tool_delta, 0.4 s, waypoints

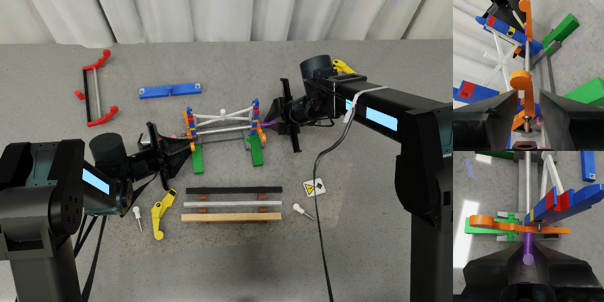R 103 698 356, -54 83 15, -13 -25 96, 11. L -84 678 287, 82 27 50, 8 82 -56, 22. Camera 761, 0 93 38, 100 0 0

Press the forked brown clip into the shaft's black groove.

R500500500500500500489 L497501495500499499501
